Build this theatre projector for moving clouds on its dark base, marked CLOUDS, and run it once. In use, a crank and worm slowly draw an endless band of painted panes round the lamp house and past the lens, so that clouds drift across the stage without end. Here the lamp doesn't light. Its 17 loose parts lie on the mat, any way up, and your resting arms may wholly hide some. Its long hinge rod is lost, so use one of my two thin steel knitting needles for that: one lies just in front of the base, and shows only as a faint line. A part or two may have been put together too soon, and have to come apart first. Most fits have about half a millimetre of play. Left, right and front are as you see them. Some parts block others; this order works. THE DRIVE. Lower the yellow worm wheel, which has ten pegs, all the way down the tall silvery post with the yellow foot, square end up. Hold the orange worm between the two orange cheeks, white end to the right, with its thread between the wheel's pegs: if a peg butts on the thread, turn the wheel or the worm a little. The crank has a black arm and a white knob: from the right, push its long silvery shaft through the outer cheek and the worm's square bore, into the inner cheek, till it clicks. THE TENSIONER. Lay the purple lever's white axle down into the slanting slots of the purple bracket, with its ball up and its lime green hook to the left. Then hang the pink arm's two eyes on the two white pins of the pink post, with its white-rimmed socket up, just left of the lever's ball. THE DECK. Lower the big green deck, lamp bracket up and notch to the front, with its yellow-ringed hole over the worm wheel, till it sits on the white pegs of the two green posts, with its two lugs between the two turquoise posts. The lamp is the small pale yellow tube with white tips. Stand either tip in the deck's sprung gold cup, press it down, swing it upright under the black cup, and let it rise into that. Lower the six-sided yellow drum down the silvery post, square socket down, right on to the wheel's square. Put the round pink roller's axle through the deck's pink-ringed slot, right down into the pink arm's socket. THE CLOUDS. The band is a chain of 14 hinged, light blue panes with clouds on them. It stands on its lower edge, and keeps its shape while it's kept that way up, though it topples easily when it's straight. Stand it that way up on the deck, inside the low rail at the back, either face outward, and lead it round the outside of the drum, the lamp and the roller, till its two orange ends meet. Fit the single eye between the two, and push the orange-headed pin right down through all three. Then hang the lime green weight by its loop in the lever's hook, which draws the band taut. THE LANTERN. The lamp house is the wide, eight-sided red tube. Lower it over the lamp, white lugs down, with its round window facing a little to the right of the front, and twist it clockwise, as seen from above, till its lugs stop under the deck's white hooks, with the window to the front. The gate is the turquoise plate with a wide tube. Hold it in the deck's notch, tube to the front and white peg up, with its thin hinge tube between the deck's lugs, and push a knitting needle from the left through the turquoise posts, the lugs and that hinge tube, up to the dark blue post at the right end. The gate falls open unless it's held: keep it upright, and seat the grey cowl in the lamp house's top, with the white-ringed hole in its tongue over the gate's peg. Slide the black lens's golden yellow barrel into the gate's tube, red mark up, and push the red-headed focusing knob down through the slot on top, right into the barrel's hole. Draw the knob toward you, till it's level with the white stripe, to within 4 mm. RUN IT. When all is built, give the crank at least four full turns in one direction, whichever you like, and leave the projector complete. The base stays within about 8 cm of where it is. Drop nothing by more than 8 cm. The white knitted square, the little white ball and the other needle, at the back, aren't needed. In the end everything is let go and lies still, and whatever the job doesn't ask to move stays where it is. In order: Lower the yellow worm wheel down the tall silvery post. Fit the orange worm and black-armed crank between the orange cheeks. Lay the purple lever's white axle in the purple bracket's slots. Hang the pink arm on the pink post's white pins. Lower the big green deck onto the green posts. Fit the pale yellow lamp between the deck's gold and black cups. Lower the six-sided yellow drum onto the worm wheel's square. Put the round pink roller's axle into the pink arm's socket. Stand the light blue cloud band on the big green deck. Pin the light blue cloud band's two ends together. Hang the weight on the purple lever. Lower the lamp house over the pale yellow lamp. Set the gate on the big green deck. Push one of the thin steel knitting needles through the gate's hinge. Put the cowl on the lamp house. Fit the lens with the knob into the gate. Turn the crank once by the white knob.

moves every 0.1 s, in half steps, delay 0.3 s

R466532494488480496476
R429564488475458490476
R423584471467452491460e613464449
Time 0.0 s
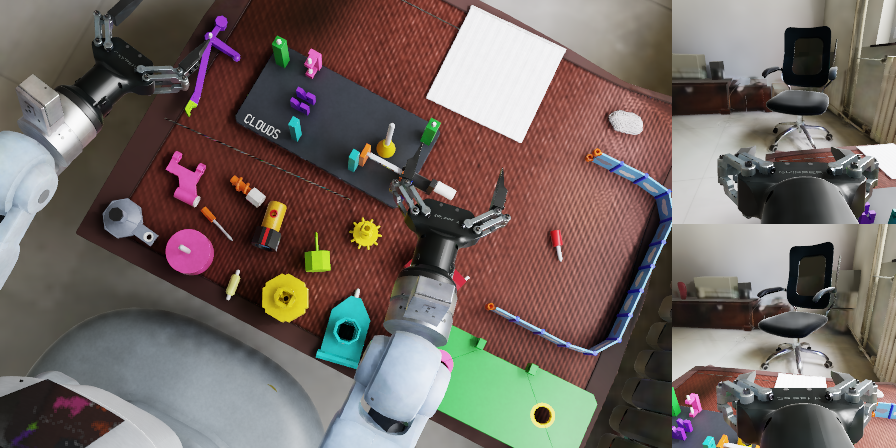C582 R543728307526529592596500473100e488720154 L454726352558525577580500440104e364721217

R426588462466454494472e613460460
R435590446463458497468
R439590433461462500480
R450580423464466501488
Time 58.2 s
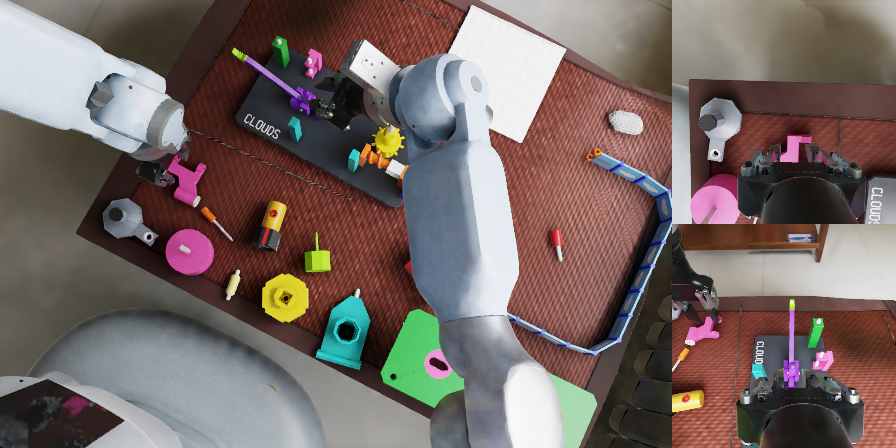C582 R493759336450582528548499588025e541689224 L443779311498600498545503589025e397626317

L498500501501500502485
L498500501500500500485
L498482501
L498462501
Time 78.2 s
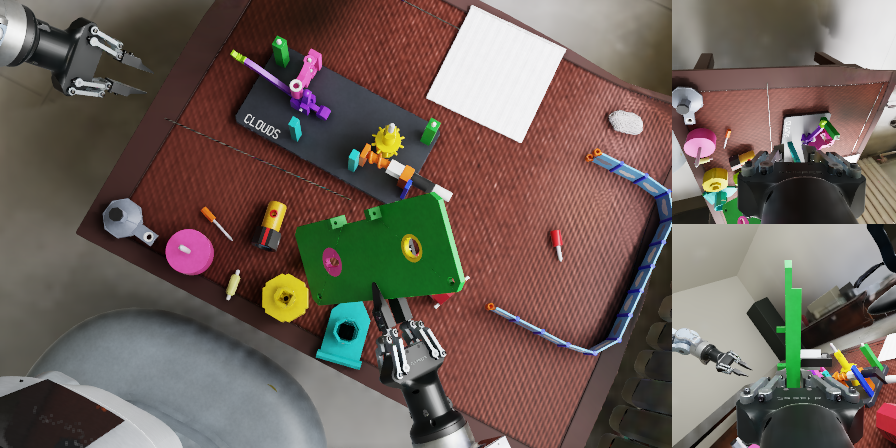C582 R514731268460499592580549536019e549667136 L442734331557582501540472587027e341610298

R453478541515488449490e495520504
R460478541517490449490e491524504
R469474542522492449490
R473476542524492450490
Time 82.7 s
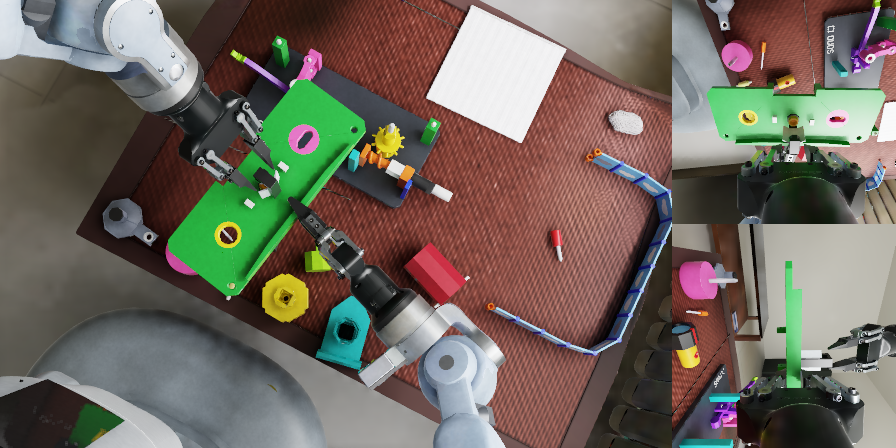C582 R487732291432501573500400501019e547690156 L482719295539586469561501579033e380600309

L504504499499500498468
L503500501499500498468
L501500502502500499479
L500500500500500500484
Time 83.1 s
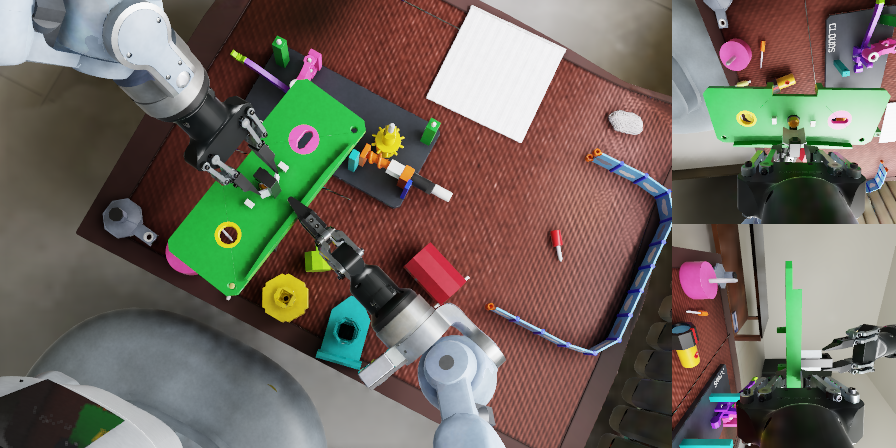C582 R487732291432501573500400501019e547690156 L483721294540586469561501579019e381601310

L500500500500500500484
L500498500500500500484
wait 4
R500500500500500500514
R500500500500500500514
R500500500500500500512
hold
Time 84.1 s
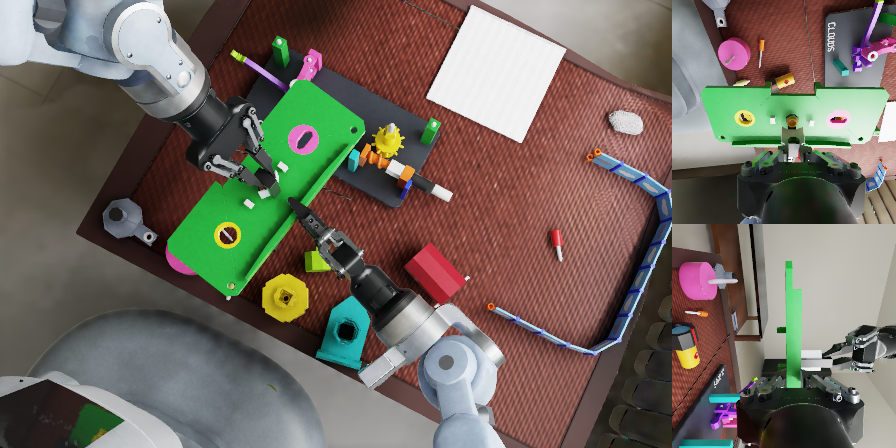C582 R487732291432501573500400501024e547690156 L483721294540586469561501579017e381601310

hold
hold
hold
R518502478
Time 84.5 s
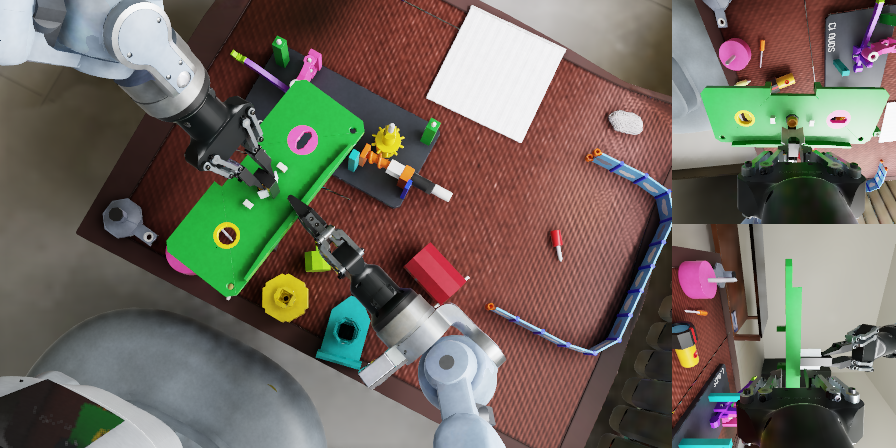C582 R487731291432501573500400501031e548688155 L483721294540586469561501579017e381601310

R538502458
R554508450489506504500
R556508451480512510500e530430467
R550508458467518519500e530420467
R543510467455524528500
R536508470451528529500
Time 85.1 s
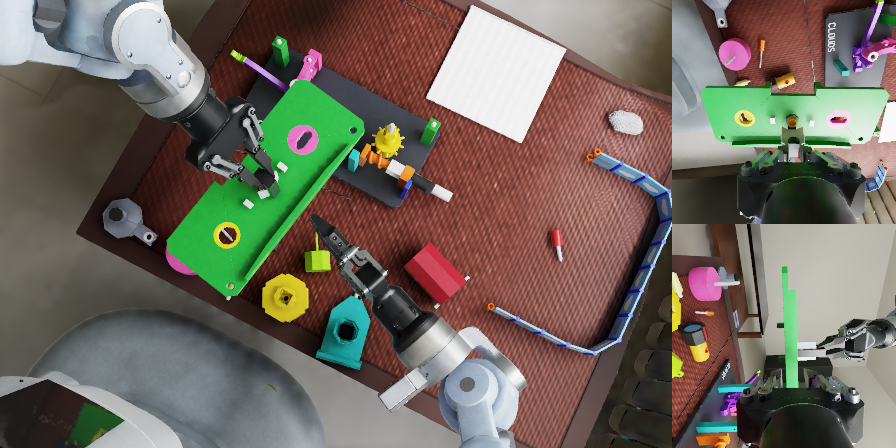C582 R500732282437504578507401511031e552677150 L483721294540586469561501579017e381601310

R536508470451528529500
R534506470452526531500 L515504522501472508490
R536506470451526529500 L528508545502442516490
R536506471453528528500 L532508550504436516490
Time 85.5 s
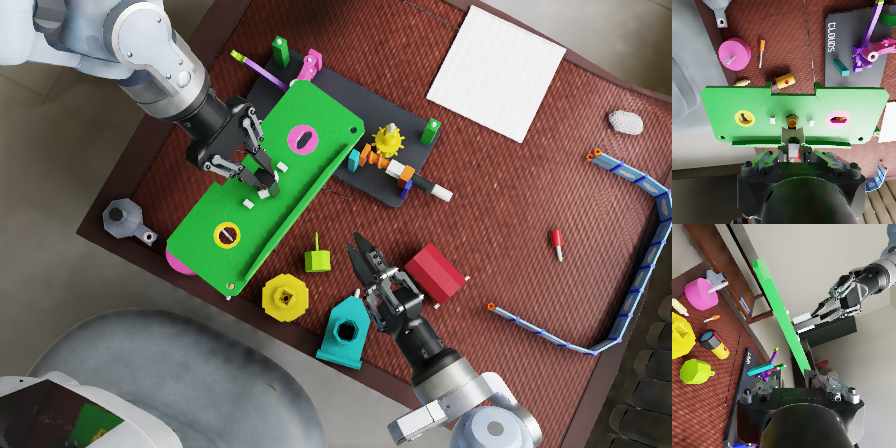C582 R511734277453522586534415540031e557660145 L484721295540587471557501582017e382601310

R536506471453528528500 L532510546503436514490
R523506476463518522500 L530512544502436510490
R516500485478512515500 L532510546501436508490
R509498496489506506500 L532510550501434504490e552494497
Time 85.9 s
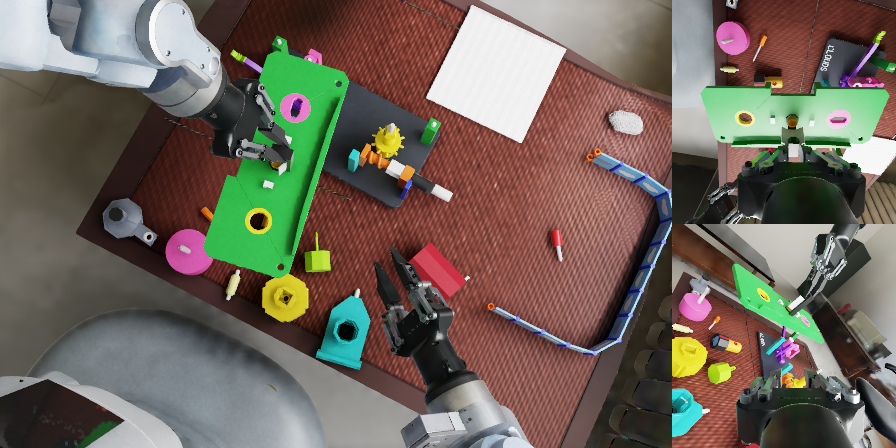C582 R520736272464541584558440555031e560646143 L489722306540591490517503599017e386601310

L536508551504434500490e558494495
L530510557506434500490
L533510554506434493490
L534512549507434489490
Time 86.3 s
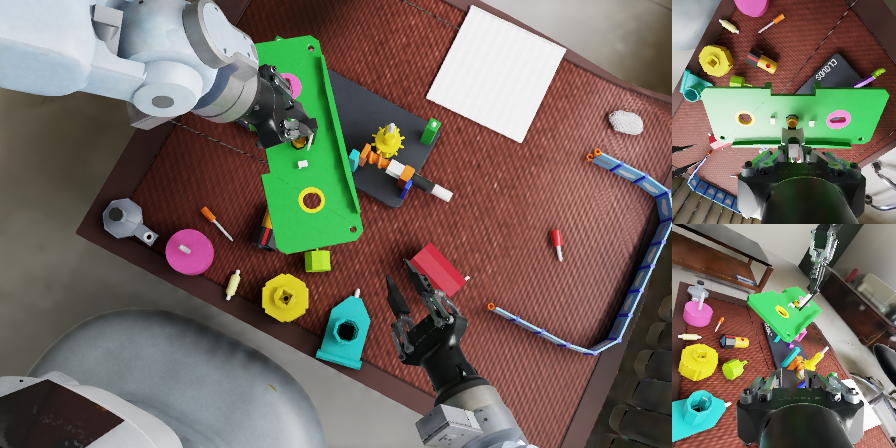C582 R522736271465547581565449557031e560639144 L496724316537592511466502594017e394603311

L533512547506434487490e540554515
L530510540504446488490e532560516
L528512530502454489490
L517506517502476493490
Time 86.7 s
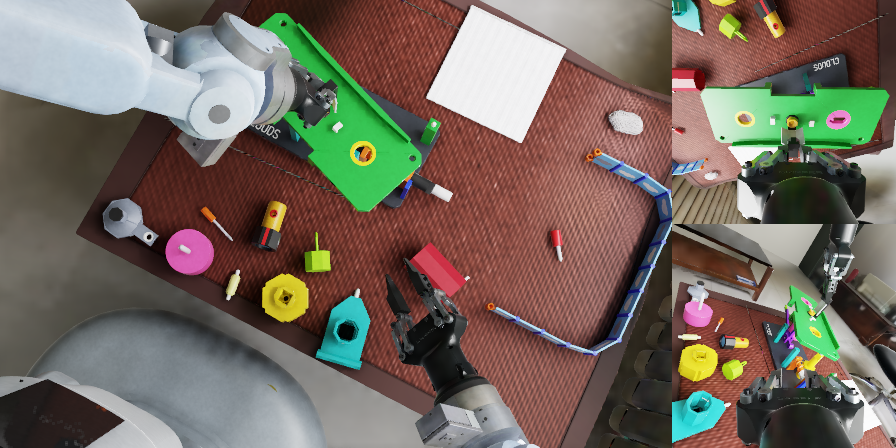C582 R522736271465547581565449557032e560639144 L502725328532589534424502565017e404607311

L508504504
hold
hold
hold
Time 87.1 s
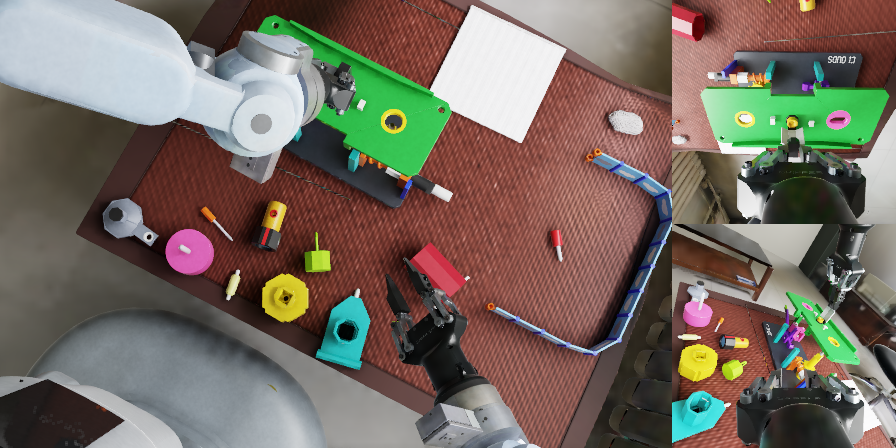C582 R522736271465547581564449557032e560639144 L506727331529587541413506549017e408614313

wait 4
L500506500
L500514500
L500522500
L497526499e499534509
L499524498e497536510
L500520496
L501512497
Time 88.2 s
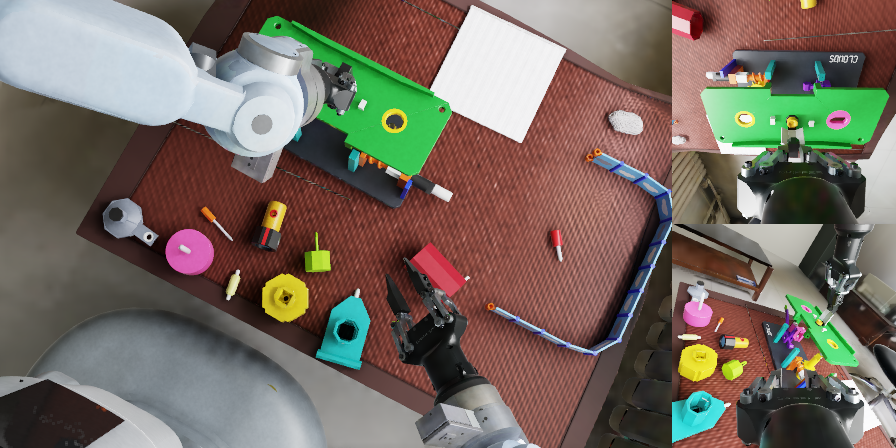C582 R522736271465547581564449557032e560639144 L505731332529586541413505550017e408617314

L502512499
L502514499e498526505
L499516498e496532508
L500512496
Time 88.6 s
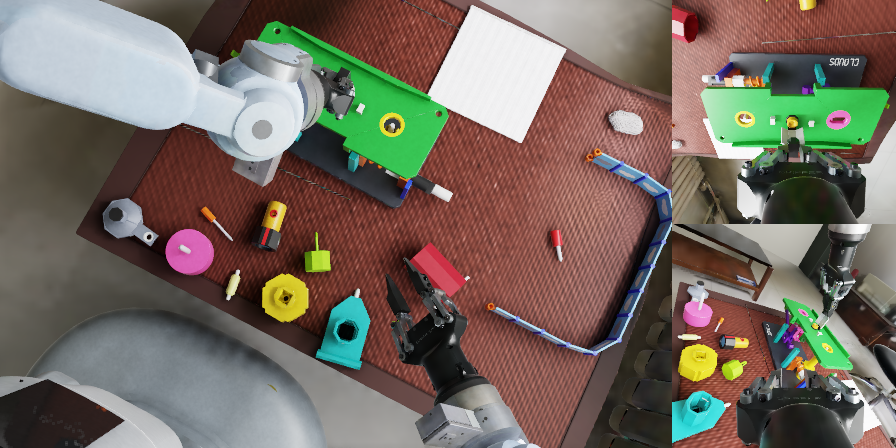C582 R522736271465547581564449557032e560639144 L506733332529586541413506549017e408621315

L501504497
hold
hold
hold
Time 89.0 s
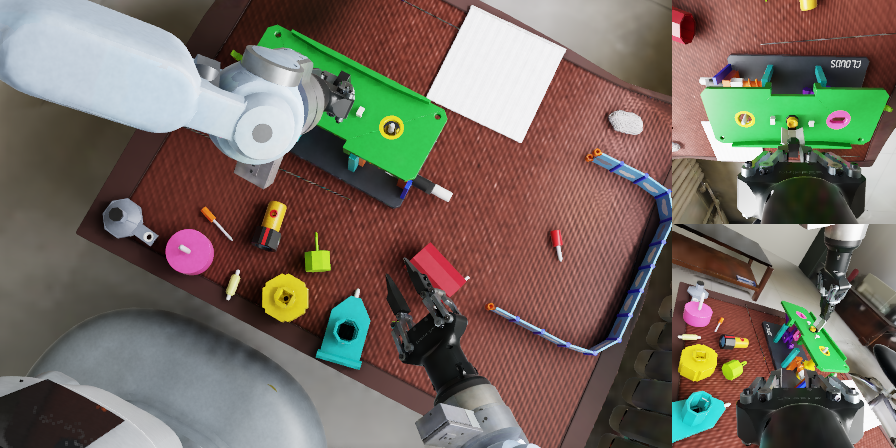C582 R522736271465547581564449557032e560639144 L505735332529586541413506549017e407625315

hold
L501498497
L501504497
L500510500
L500516500e498526505
L500518500e498530505
L499512496
L496504501
L493500505
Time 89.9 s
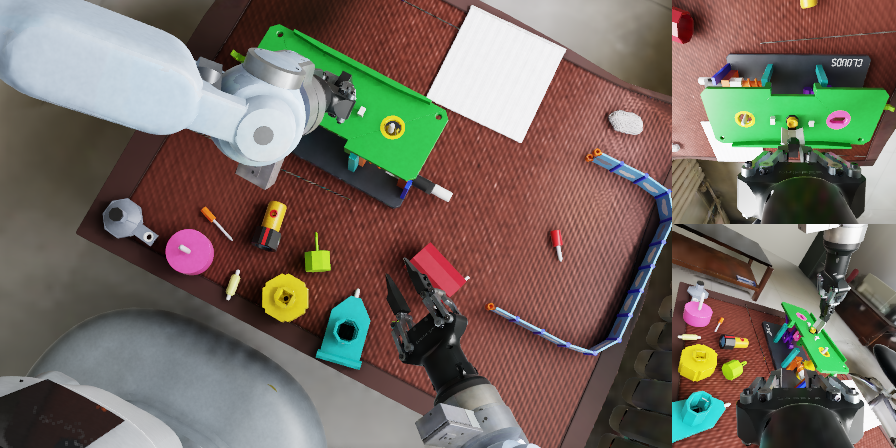C582 R522736271465547581564449557032e560639144 L506738331529586541413506550017e407627316

L498506501502500506490
L505510496504500511490e525520497
L505510496505500509490e518524497
L500508500
